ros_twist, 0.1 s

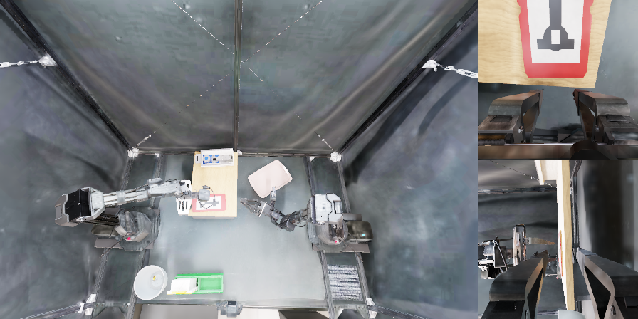R 121 -39 104, 47 88 -2, -2 -1 -100, 30. L 100 222 123, -1 0 -100, -100 -7 1, 39. Camera -164 1 1135, 44 -2 -90, 1 -100 3

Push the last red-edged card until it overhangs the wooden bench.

right_twist: {linear: {x: 0.000, y: 0.000, z: 0.000}, angular: {x: 0.00, y: 0.00, z: 0.00}}
right_gripper: {position: 0.030}
left_twist: {linear: {x: -0.002, y: 0.001, z: -0.017}, angular: {x: 0.00, y: 0.00, z: 0.00}}
left_gripper: {position: 0.040}
